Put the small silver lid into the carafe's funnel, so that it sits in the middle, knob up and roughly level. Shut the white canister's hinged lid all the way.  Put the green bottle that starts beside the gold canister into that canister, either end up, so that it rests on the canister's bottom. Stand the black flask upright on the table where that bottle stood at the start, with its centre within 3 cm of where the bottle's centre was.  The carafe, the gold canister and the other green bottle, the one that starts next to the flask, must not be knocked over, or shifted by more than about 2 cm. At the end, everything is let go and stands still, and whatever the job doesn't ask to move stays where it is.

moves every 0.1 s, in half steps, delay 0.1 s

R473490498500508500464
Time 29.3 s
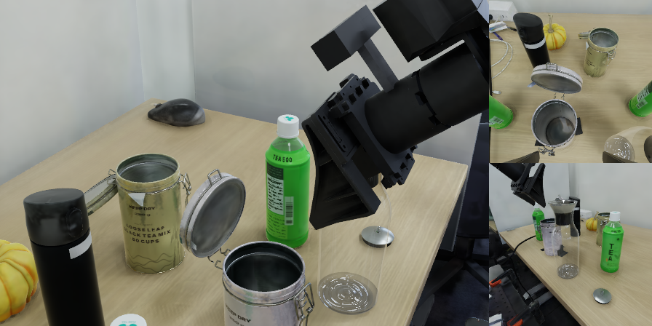C529 R526582380432562538548500588074

R445482498498516499464
R423478500496522499479
R422490509496528494500
R437496512498528495500
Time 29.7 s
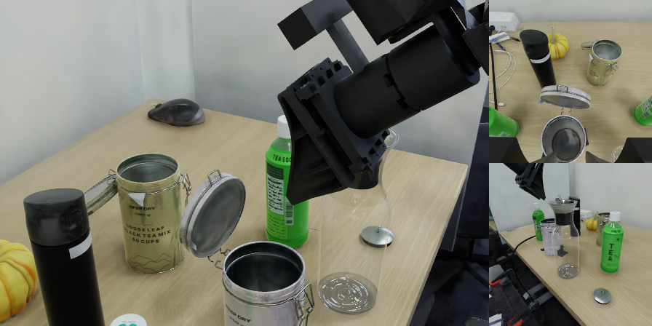C529 R515577379433562541553501585039

R438492523500524496500
R437486531500522496500
R449492527499516497500
R449504532499510497500
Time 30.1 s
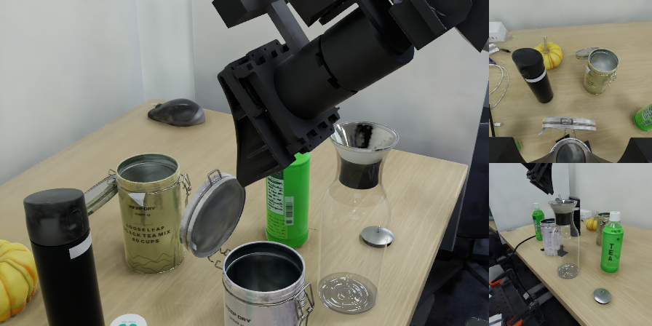C529 R504573383437562547561501579037

R446510539500506496500
R454512536500504496500
R457536539498504493500
R458552544498502493500
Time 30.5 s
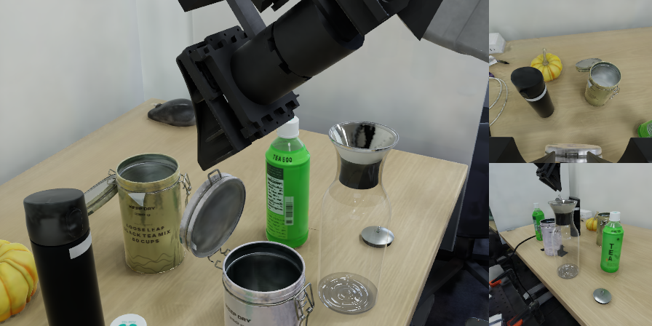C529 R496573387438562548562502578037

R469556531498502495500
R485558511498500493500
R524554481497498490500
R556546461497498490500
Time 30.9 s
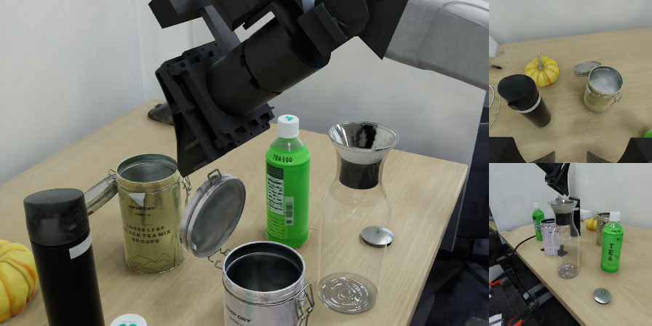C529 R492581391439563549563501577037

R557516464
R562516455
R560530455
R558538456498500493500
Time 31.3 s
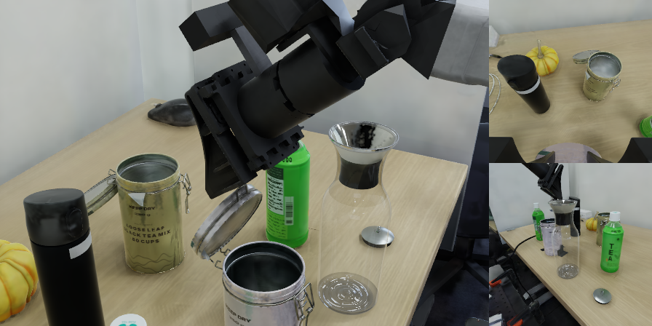C529 R501582385438562548562501578037

R552546460
R547548467
R546554469
R532540478
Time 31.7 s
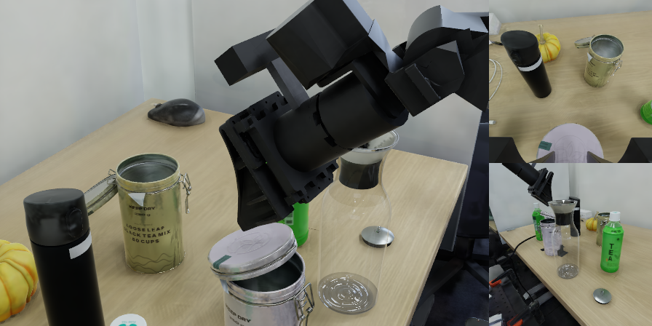C529 R509588379438563547561501579037

R523538485
R519538490
R521542489
R521540489
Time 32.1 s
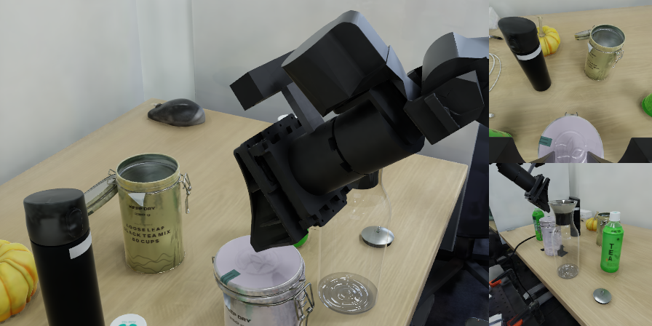C529 R511592377438563547562501579037

R517530489
R514528491
R511528494
R513532494
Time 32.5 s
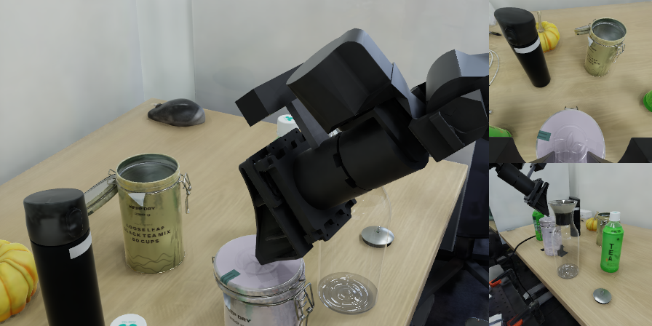C529 R511594376438563548562501579037

R514534492
R514530492
R513522494
R510516495
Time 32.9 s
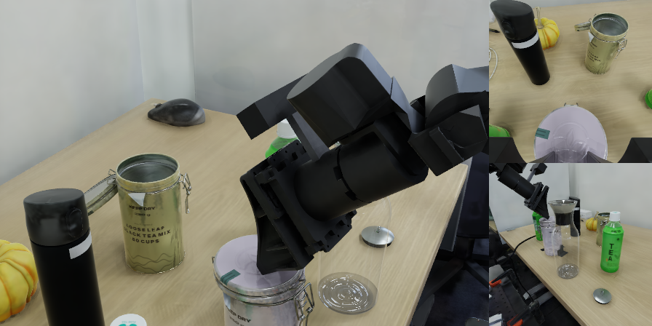C529 R512597376439563547562501579037

R510514495
R510514495
R510514495
R510512495
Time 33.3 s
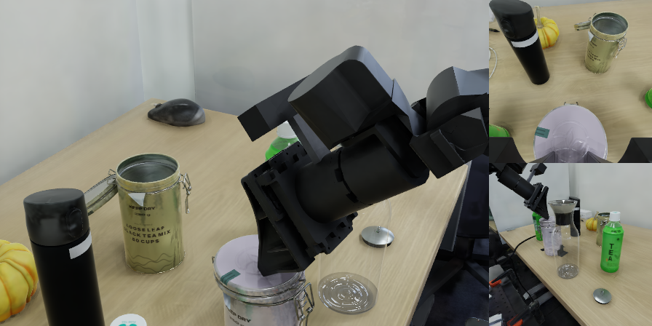C529 R512597376439563548562501578037

R508512497
R505512498
R503512499
R503512499
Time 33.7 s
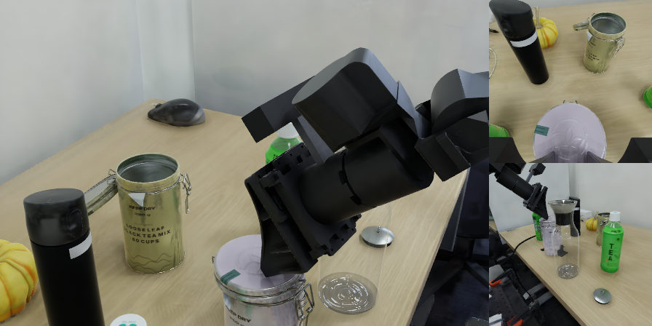C529 R513597376439562549563501578037

R503510499
R503510499
R503510499
R503510499
R503510499
R503510499
R503484510501498498521
R505458521500496500521
R507428554505490504510
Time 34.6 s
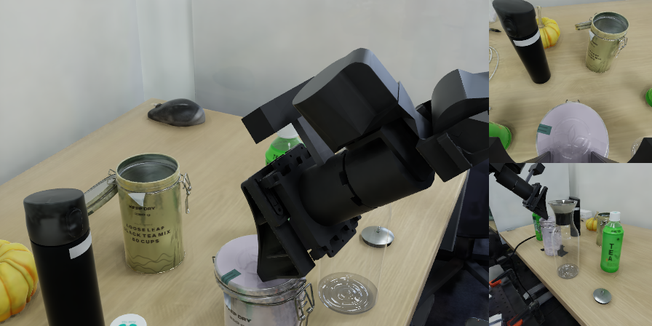C529 R514597375439565546561501579060

R500396588510486512500
R491376602514478520500
R492374600515470523500
R496400588514466520500
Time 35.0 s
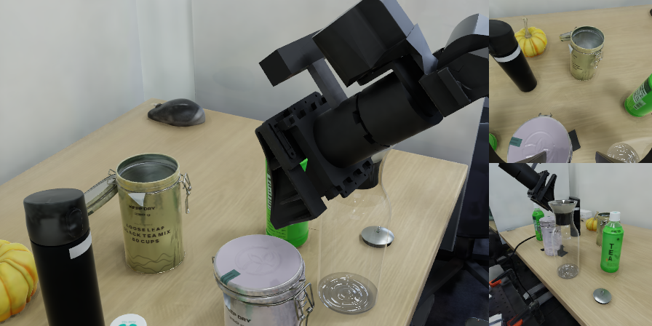C529 R518585391437561548561502579058

R498422578514466518500
R499434570513466516500
R502440572514466518500
R509440576516468521500
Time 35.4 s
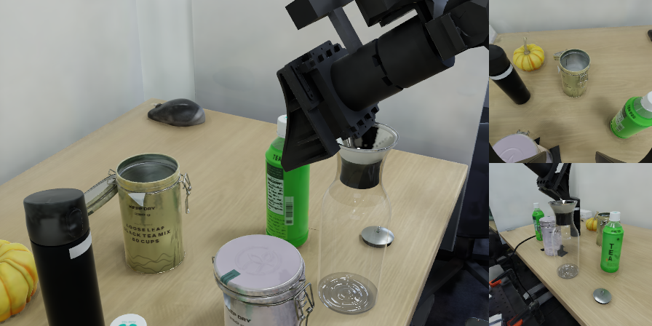C529 R521579405429557542553504585058

R514444576517470522500
R515446579517470522500
R517450577519470522500
R517450577519472522500
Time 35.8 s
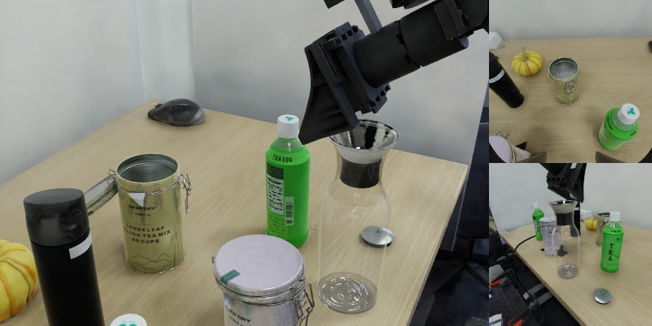C529 R526578418422551537546507588058

R520456576521472523500
R519458578523470524500
R523462575521472523500
R518476571522472526500
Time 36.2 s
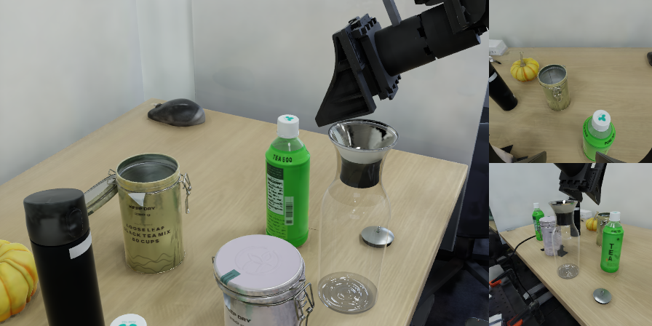C529 R532579430416544531538509592058

R512486564524474526500
R506488541520478521500
R498512523511480515500
R490520520511484515500
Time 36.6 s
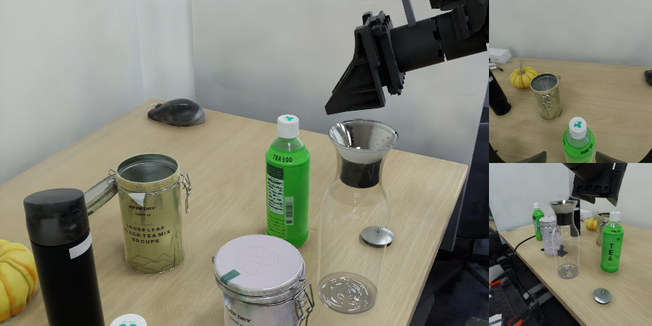C529 R533579438409532527530506595058

R492524521509488514500
R497522518506492511500
R495512518505494508500
R492504514503496508500
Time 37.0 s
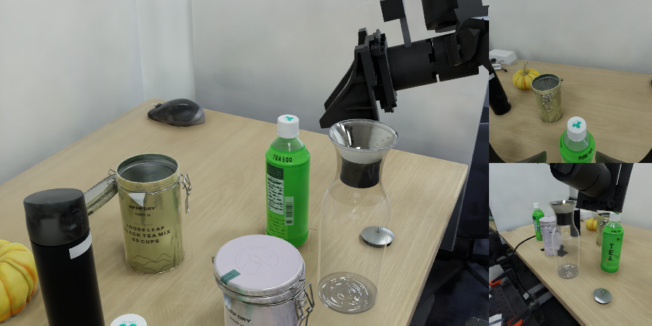C529 R532585440406527523525505597058

R490500515504496506500
R489502513504496506500
R488504515504496506500
R488504515504498506500
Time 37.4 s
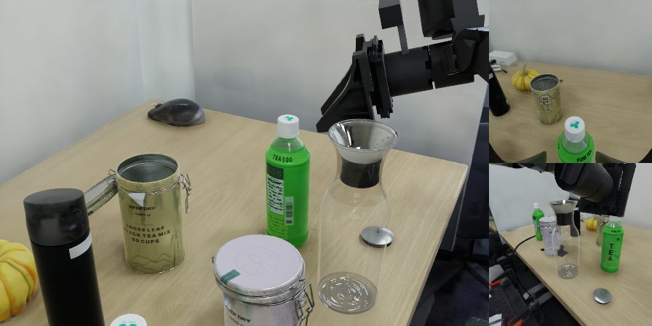C529 R531586441406525523525505597058

R487500512505496504500
R490496509
R491492507505496504500
R493490508505496504500
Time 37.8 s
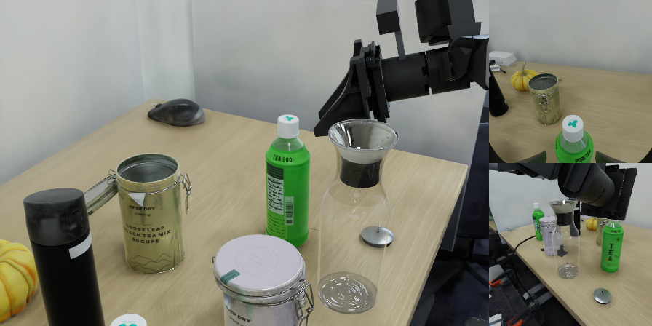C529 R530588442406524523525505597058

R493490508506496502500
R493490508506496502500
R493488508506498502500
R493482506507498503500
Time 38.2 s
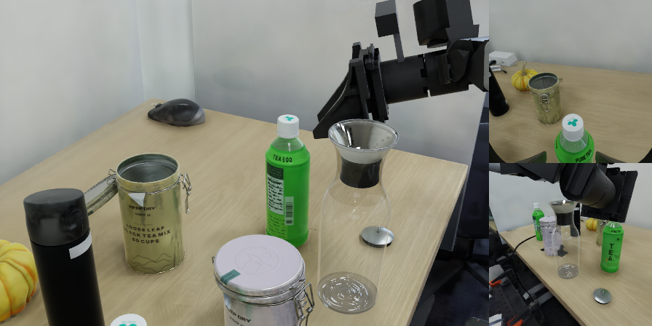C529 R530589442406525522525507597058

R496478505507498503500
R499482504506500502500
R499486504
R499494502
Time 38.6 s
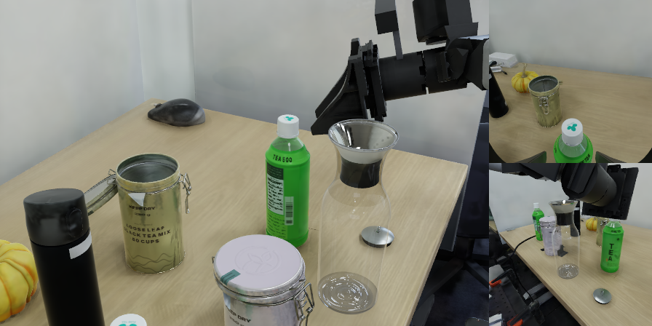C529 R529587442405523522524505597058

R499494502
R499496502
hold
hold
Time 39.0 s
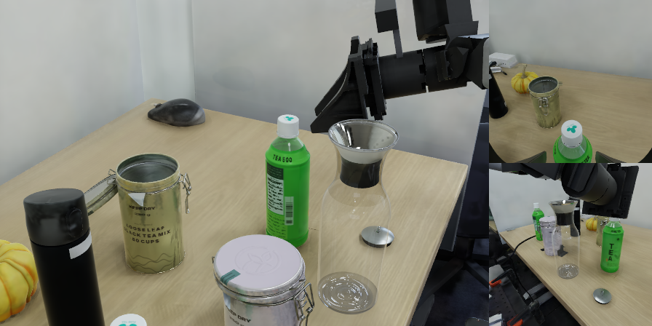C529 R529587442405523522524504597058

hold
R483508506
R462514511
R447526514
R444536517494502498500
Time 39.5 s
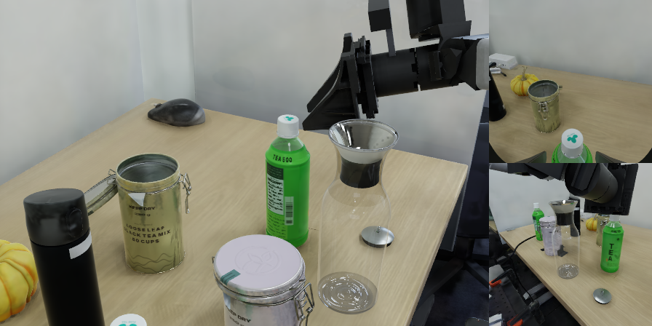C529 R523586443404521521522501598058

R461534517493504497500
R474526518494506498500
R491514514496508499500
R498508512499506497500
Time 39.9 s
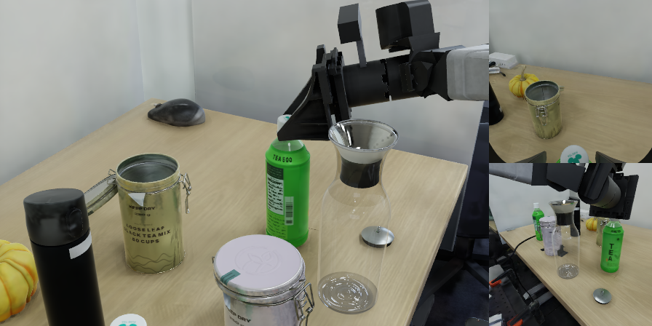C529 R517590444405522521522503598058

R502508507497504497500
R502508507
R502512505
R502516505
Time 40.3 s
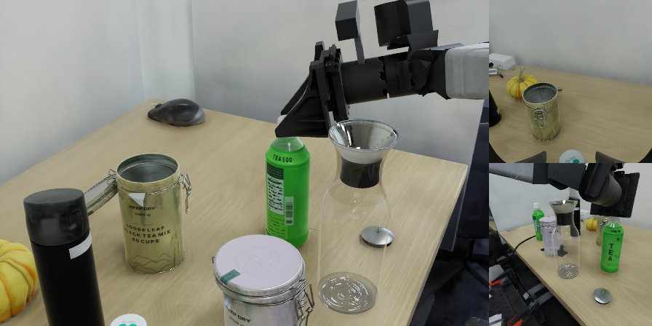C529 R517589445405521521522502597058

R502514505
R501508503
R502502501500502500460
R500498500502502501460
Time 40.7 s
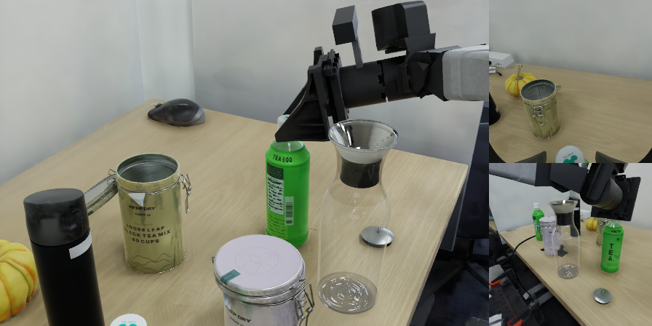C529 R517591445405523522524504597043

R500498500500500500460
R501498498500500500472
R501498498499500502473
R501498498499500502473
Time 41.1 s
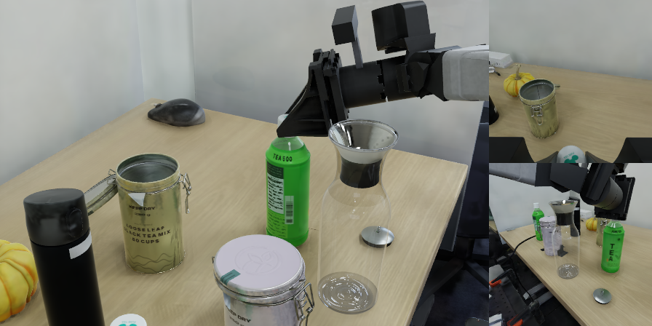C529 R517591446405523523524503597028

R497470497
R495444496499502502490
R478400496503508503490
R462370498506512507490
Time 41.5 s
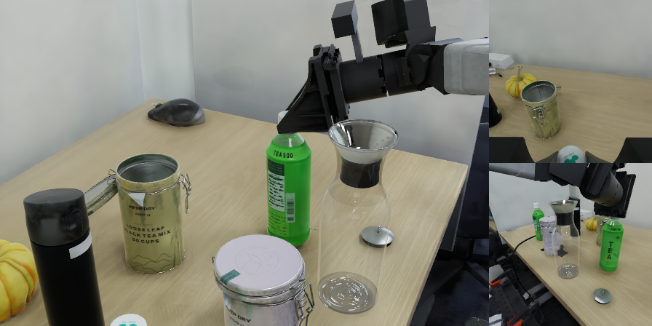C529 R517586445406524523525505597028

R447364493508518507490
R443372493505524508490
R443394491499530508490
R445406494497534507490
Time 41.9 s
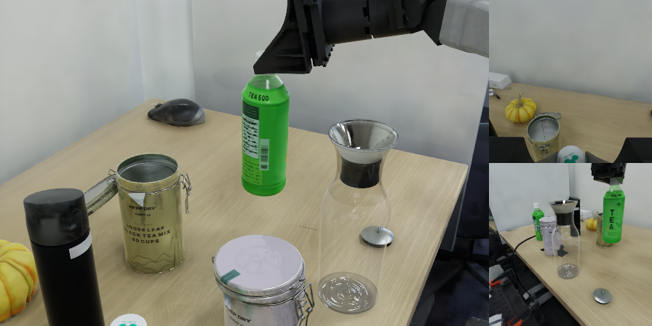C529 R506561441406517531531501595028

R454430497496532505490
R461444502498530506490
R470462506498526506490
R476476508499524504490
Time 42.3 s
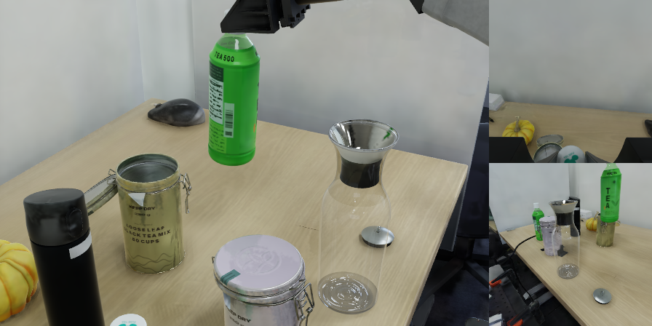C529 R498549438410514541542502591028

R475484503499520504490
R471488502499518504490
R468490499500518504490
R467494496500516504490
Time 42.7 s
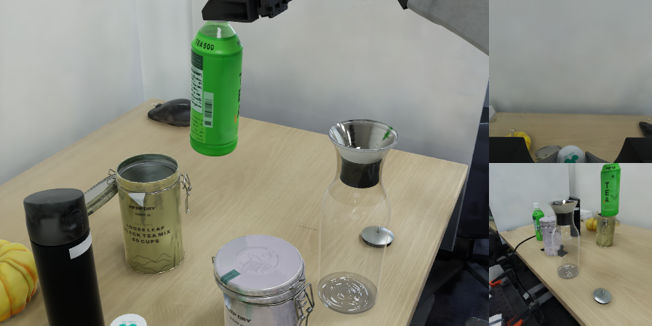C529 R493547437413512548549502587028

R465498495500516504490
R465498497502516507490
R462498498503516508490
R461504496502516505490
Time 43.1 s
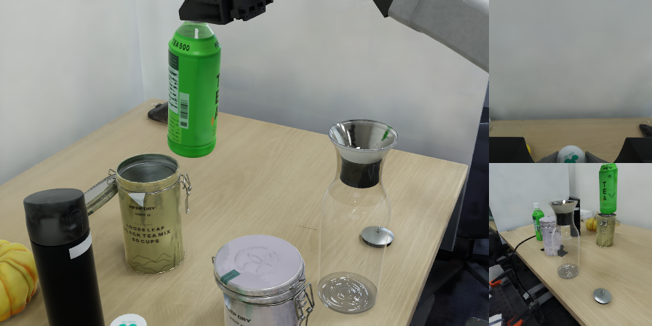C529 R486544434416507553553502584028

R471518502499512502490
R473524504498510499490
R476520506498510499490
R475518503498508499490
